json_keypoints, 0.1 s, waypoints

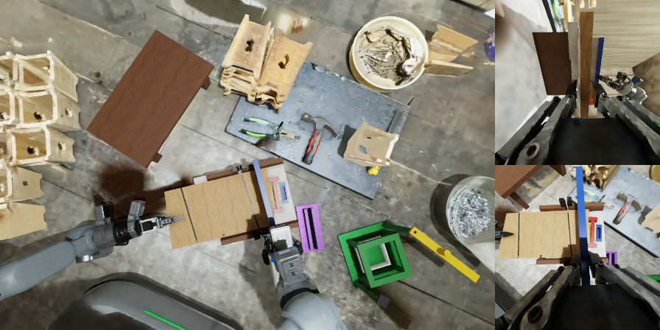R 367 -136 229, 34 28 -90, 63 -78 0, 14. L 277 109 124, 61 -79 3, -1 2 100, 22. Camera 423 -39 1003, 8 4 -100, 41 -91 0
{"right": {"points": [326.5, -169.5, 337.2, 356.5, -123.1, 229.3, 378.0, -149.5, 229.3]}, "left": {"points": [204.4, 204.2, 120.2, 277.2, 109.5, 144.7, 277.8, 108.5, 102.4]}}

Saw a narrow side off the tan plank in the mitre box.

{"right": {"points": [317.1, -133.8, 344.3, 350.9, -91.4, 236.7, 364.1, -106.3, 236.8]}, "left": {"points": [204.7, 203.9, 120.2, 277.5, 109.3, 145.0, 278.0, 108.2, 102.0]}}
